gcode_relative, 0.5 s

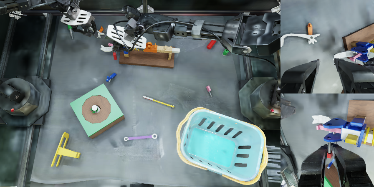R 192 111 92, 9 50 -86, -6 -86 -50, 4. L 266 210 80, -5 -47 -88, -37 -81 46, 30. Camera -248 -5 862, 32 2 -95, 2 -100 -2

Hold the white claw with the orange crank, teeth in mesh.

T1 G91 G1 X0.0 Y0.0 Z0.0 A0.0 B0.0 C0.0 S0.0
T2 G91 G1 X14.0 Y6.8 Z0.9 A4.2 B9.2 C18.0 S29.7
